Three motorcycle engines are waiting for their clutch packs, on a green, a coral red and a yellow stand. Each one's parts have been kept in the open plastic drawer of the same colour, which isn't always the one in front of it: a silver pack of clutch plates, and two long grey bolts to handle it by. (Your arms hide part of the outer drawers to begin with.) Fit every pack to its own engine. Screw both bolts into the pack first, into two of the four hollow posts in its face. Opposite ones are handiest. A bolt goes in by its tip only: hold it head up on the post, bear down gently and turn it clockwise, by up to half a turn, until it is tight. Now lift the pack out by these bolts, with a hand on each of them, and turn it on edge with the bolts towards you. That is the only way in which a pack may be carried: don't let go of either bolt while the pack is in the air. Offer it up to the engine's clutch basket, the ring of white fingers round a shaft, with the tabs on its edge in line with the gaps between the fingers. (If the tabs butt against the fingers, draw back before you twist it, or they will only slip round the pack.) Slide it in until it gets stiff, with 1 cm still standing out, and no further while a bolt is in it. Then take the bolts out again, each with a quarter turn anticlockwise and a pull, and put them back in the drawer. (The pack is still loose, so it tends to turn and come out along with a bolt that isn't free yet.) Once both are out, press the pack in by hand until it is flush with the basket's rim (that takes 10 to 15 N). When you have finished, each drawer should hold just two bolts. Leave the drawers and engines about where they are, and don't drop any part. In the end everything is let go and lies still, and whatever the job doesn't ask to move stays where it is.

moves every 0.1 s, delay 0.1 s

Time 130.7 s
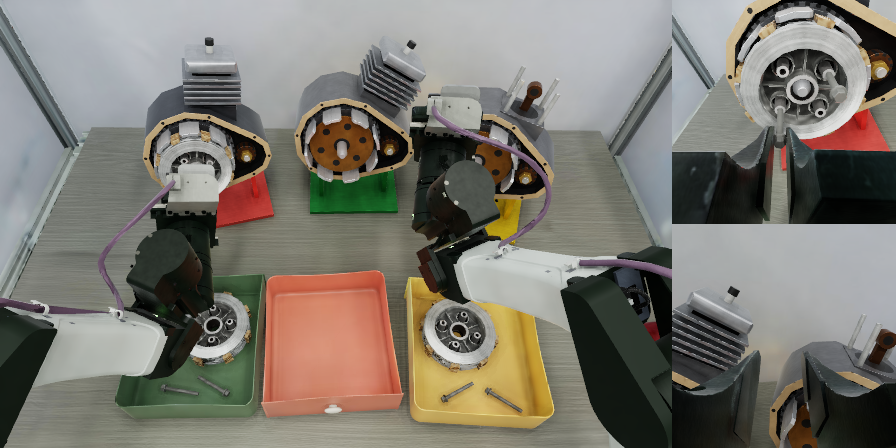C553 R542606384516465592597491479032 L447632364477493597594523524009

L503500494
L504499488
L506498483
L507496480
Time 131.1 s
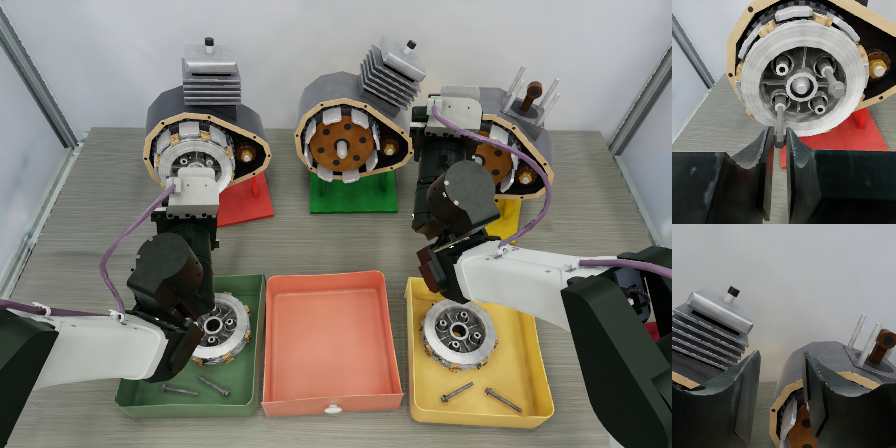C553 R542606384516465592597491479032 L448633362478493597594523523009

L514494479496503500491
L517487478495504497491
L525486477493506494491
L531491476490508493491
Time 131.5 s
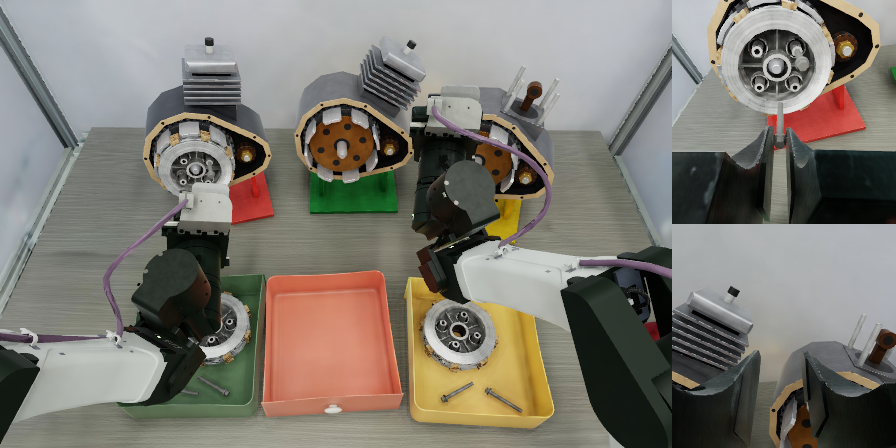C553 R542606384516465592597491479032 L454632356484497599596524516009

L527500479488507494491
L528509480485507495491
L529509481484507495491
L531505483486507494491
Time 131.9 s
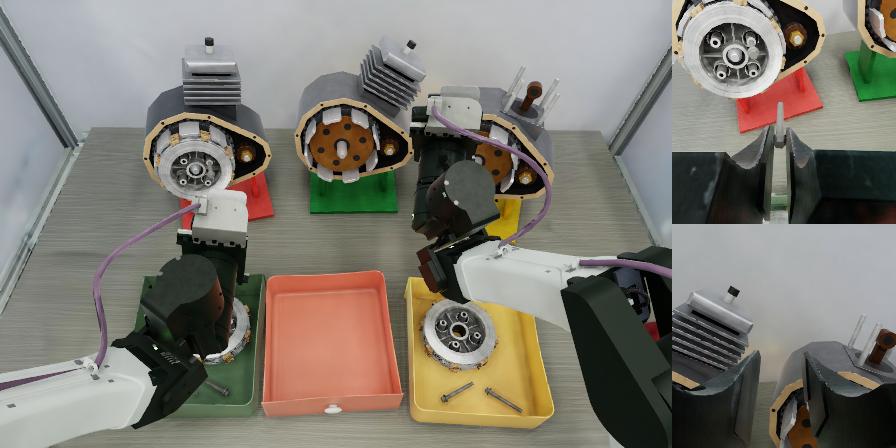C553 R542606384516465592597491479032 L466633348496510599598519502009

L534502483487506494491
L534504483486506493491
L535507482486506494491
L534509482486506494491
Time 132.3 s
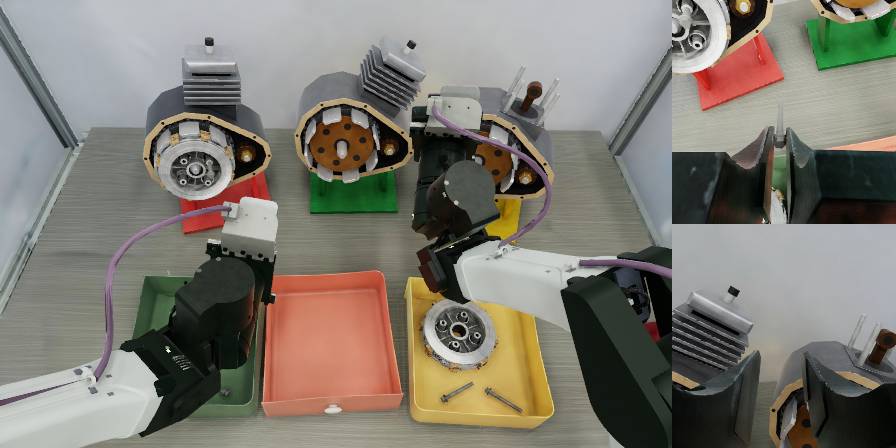C553 R542606384516466592597491479032 L476636342505522597599515492009

L535512482486505495491
L535514483486505495491
L536519485485504496491
L535523485485504497491
